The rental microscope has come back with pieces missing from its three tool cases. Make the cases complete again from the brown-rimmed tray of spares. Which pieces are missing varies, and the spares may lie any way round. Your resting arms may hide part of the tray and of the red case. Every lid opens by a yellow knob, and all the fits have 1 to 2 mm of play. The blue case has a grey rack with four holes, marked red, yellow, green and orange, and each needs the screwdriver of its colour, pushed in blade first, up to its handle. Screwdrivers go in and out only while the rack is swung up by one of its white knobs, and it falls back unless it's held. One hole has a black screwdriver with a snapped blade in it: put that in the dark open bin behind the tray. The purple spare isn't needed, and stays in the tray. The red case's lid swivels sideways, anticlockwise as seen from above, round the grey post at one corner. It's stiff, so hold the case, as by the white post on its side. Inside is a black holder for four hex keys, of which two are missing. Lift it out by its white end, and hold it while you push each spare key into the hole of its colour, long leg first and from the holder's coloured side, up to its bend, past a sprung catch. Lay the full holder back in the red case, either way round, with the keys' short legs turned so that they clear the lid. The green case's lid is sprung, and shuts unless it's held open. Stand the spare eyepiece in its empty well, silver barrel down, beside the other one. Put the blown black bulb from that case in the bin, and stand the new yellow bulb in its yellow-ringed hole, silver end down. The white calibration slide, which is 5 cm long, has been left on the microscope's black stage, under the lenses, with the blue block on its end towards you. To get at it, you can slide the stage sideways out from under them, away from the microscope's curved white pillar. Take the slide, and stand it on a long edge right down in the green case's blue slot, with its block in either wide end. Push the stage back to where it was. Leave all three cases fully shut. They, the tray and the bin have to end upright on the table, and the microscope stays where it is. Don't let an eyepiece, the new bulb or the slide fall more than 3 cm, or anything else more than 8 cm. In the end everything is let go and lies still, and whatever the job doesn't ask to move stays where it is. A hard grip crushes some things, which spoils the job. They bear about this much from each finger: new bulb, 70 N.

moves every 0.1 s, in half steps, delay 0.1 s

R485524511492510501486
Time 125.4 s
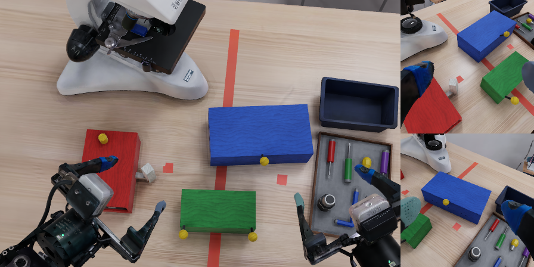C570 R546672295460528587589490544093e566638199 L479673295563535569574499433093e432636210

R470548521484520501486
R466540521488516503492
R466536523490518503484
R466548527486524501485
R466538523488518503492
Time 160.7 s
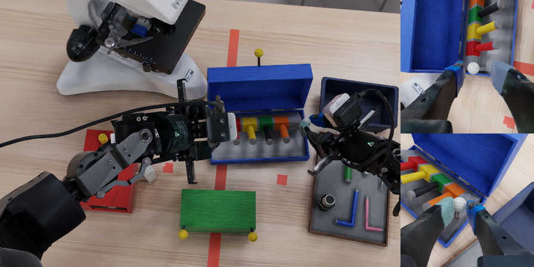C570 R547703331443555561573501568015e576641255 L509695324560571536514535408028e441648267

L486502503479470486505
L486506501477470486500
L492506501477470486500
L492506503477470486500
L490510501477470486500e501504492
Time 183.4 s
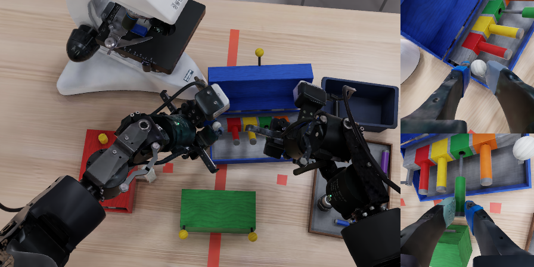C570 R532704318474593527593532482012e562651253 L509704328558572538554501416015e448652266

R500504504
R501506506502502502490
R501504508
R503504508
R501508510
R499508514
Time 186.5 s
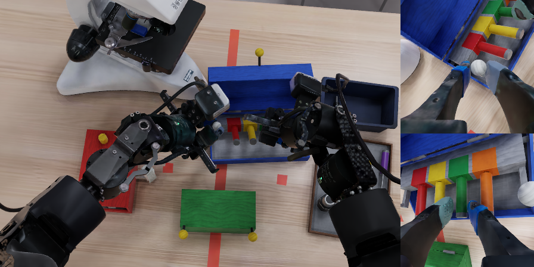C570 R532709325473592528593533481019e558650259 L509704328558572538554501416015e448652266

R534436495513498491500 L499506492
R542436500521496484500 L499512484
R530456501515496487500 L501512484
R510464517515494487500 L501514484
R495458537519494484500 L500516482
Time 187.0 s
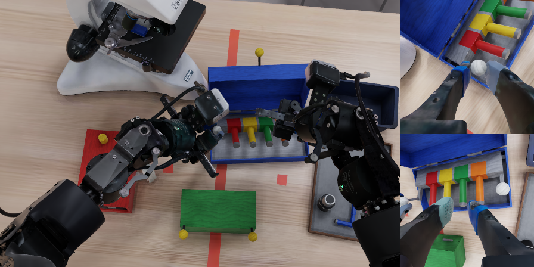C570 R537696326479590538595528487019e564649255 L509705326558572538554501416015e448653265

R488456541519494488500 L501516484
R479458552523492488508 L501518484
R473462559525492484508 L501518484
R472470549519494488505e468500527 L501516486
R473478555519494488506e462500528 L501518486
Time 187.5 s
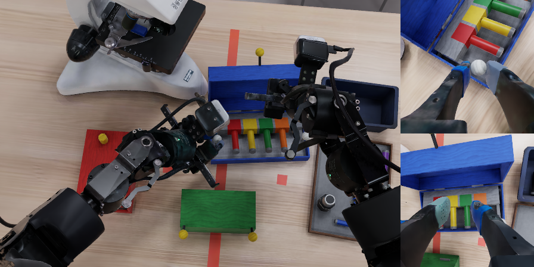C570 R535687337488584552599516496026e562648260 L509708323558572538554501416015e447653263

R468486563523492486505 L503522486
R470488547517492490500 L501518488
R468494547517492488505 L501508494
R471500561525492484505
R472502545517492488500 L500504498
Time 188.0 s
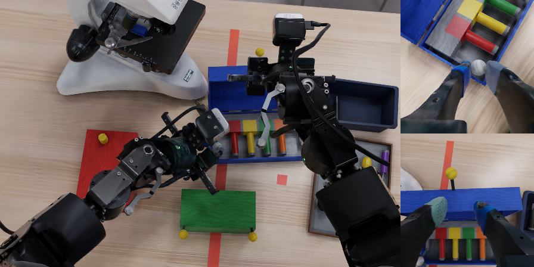C570 R530685350495575566600504503034e555647265 L509711321558572538554501416015e448654262

R482498518506496495500 L500504498500498500518
R493494507 L502502498500498500518
R496496502 L500502498500500500513
L498502498
hold
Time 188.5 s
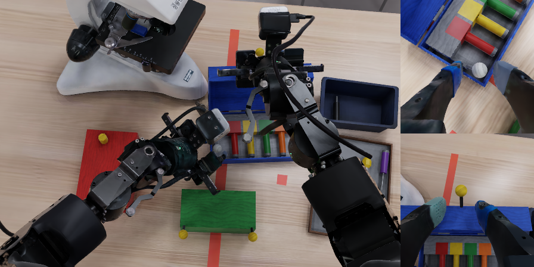C570 R528685354496572570600501505035e551646268 L509711321558571539555501416032e447654261

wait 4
L481478492500498500500
L462458483500496498500
L463460491502494498500
L456470500506486497500
L444474501505476493500
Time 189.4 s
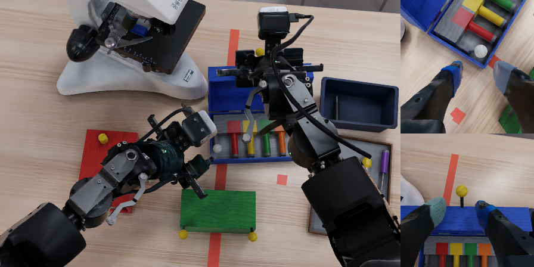C570 R527685354496572570600500505035e551646268 L503706318557571540557501418032e441652257

L438480502506476495500
L436480504506476495500
L434478504505474493500
L432482504506476495500
L434482502506476495500
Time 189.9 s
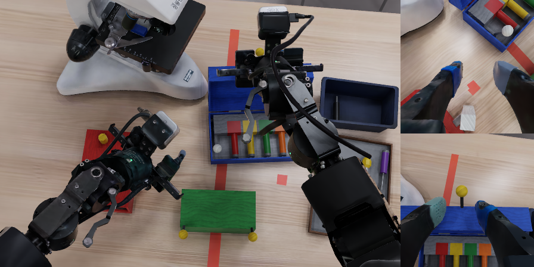C570 R527685354496572570600500505035e551646268 L488702318551567554572502431032e432649248

L430482502507472493500
L432484502506474495500e480486462
Re508494503 L432488502506474495500
Re511494505 L432488504507474493500
R506500499 L432494500506476495500
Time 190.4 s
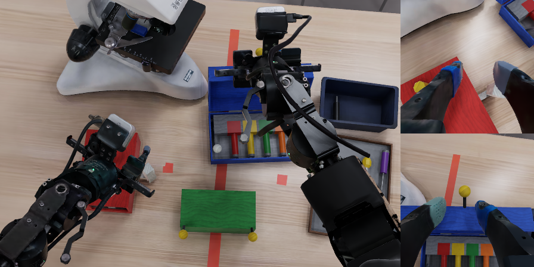C570 R526685354496571570600500506035e551646268 L472698318541562568585501448032e427645240

R508500501 L458496502502486498500
R504502500 L466504501502488500500
L466508503504486498500
L464514501502486498500
L468510503502488498500
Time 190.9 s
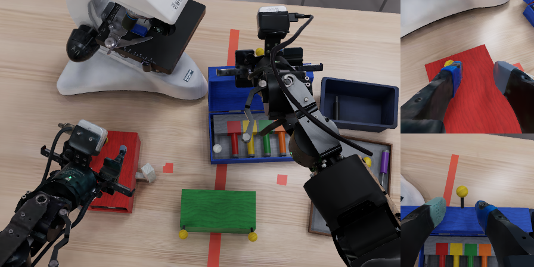C570 R527685354496571570600500506035e552645269 L463699318533559574591501458032e425643236

L474506504502490498500
L480506502502492498500
L482504502502492498500
L482506502500492498500
L482504502500492498500
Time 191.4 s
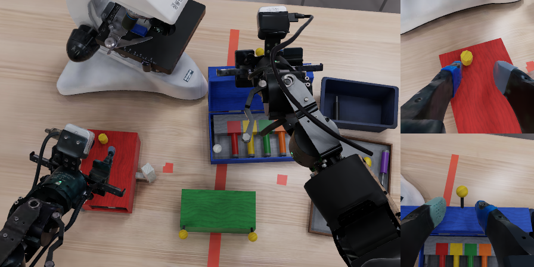C570 R527685354496571570600500506035e552645269 L458701318529558576593500464032e425643235

L484504503502492498500
L490502503
L494500503
L494498503
L494498505
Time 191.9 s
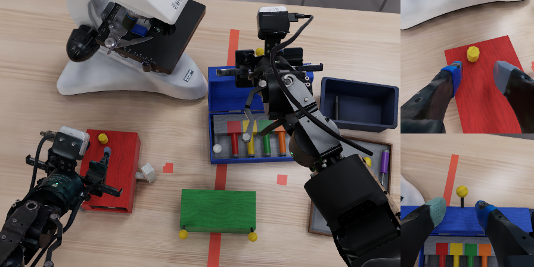C570 R527685354496571570600500506036e552645269 L456702318527557577594500467032e425643234

L496498504
L496496504
L498498502
L498498502
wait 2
R499512508500500500495
R499520516500500500495
R497524514
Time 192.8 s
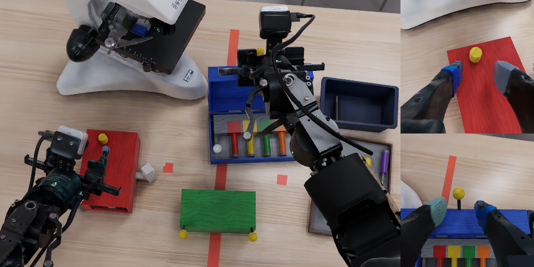C570 R529686355497571570600499505033e552645269 L455702318527557578595500468032e425643234

R491514513
R493510511
R493508511
R493510511
R491510511
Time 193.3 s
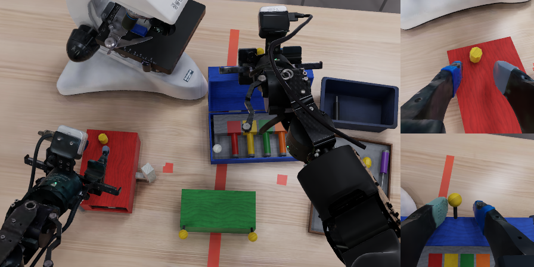C570 R529690358497571570600499505031e549644271 L455702318527557578595500468032e425643234

R491510511
R491504507
R492500503
R492498501500498502476
R492500501500498502476
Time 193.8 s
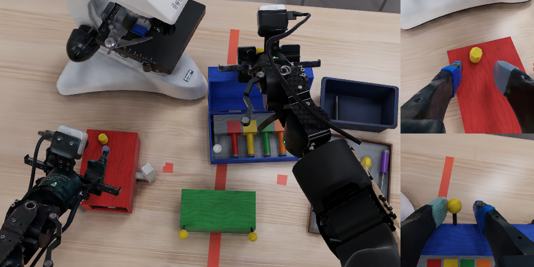C570 R528692360497571570600499505025e547642273 L455702318527557578595500468032e425643234

R496500500500500502488
R498500500500502500493
R498500500500500500493
R498500500500500500493
hold
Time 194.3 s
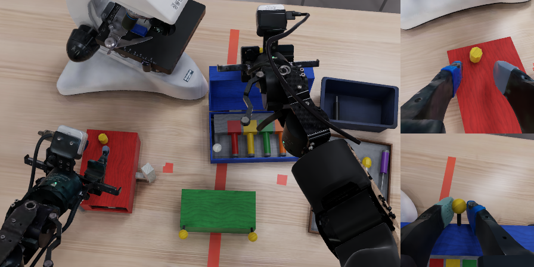C570 R528692360496571570600500505015e547643272 L455702318527557578595500468032e425643234

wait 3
R501488472
R505476443
R504482453
R507492449
R508492435
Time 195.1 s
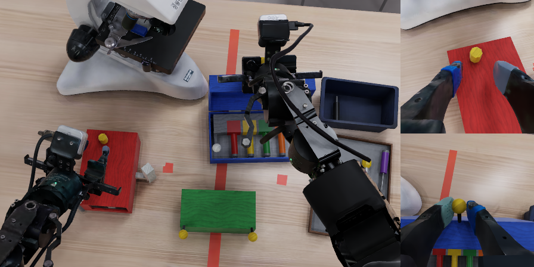C570 R528688352496571570600500505015e553647266 L455702318527557578595500468032e425643234

R507494449
R507504445
R508508431
R507508443e509520449
R507516443e503522444
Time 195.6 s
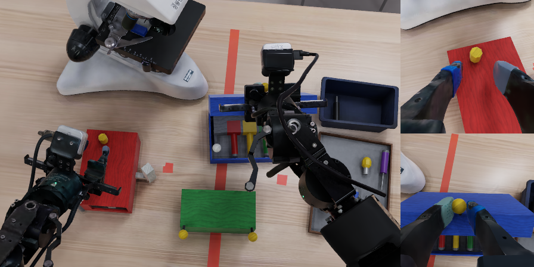C570 R528687339496571570600500506015e559651256 L455702318527557578595500468032e425643234

R508526433
R505522445
R503532445
R505542439e494514436
R505538447e489514443
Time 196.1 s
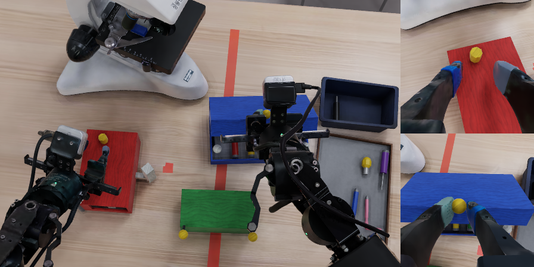C570 R529691327496570571600500506015e560654245 L455702318527557578595500468032e425643234

R505546449
R504548453
R503554449492500499490
R505544461490500499490e487504467
R506536473494500499490e483506471
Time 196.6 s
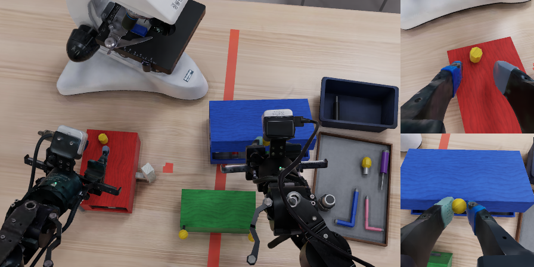C570 R529698318496570571600500505015e559656235 L455702318527557578595500468032e425643234

R502530482
R502530482
R503524486
R503518488
R503516490
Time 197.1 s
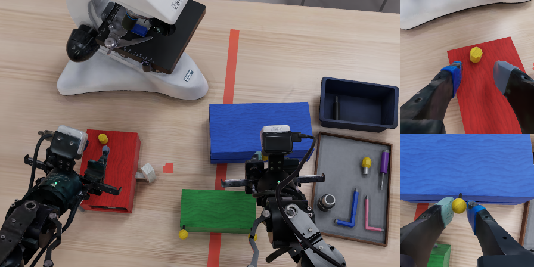C570 R529704315496571570600500505015e556657231 L455702318527557578595500468032e425643234

R503516490
R503518488e487502487
R503516490e487502487
R501514490
R501512490
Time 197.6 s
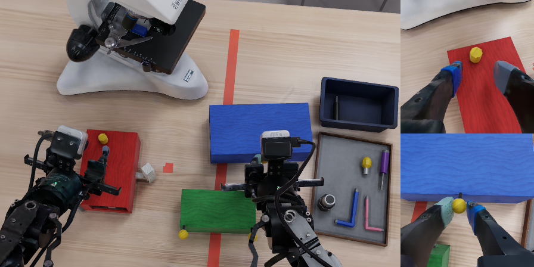C570 R529706314496570572600500505015e555657229 L455702318527557578595500468032e425643234

R503512490494500501520
R503512490494500501520
R503510492496500498514
R502504496
R500502498
